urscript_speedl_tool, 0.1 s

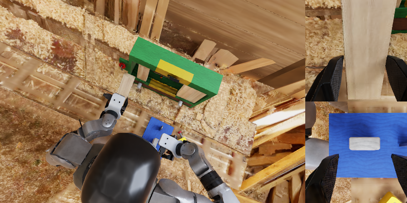R 164 771 -4, -50 85 15, 42 8 90, 63. L -10 766 202, 28 53 80, 93 5 -36, 47. Camera 857, 16 96 23, 99 -16 0

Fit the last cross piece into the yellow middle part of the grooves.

speedl(in_tool([0.000, 0.000, 0.000, 0.00, 0.00, 0.00]), a=5) # right
rq_move(56) # right
speedl(in_tool([0.043, 0.111, 0.044, 0.00, 0.35, 0.02]), a=5) # left
rq_move(249) # left
